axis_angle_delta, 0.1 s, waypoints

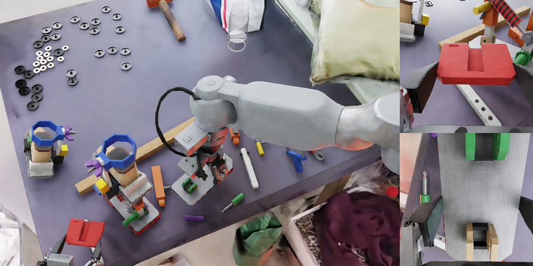R 548 -164 81, -1 6 -100, 94 35 1, 76. L 508 164 99, 81 -48 -33, -52 -85 -2, 80. Camera 107 52 1030, 50 -23 -84, -42 -91 0

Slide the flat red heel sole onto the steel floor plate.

right position: -2.1 1.6 2.8; rotation: -0.41 0.42 -0.81 1.5; gripper: 6.2
left position: -2.5 -2.2 1.9; rotation: -0.25 -0.25 -0.94 1.0; gripper: 6.6
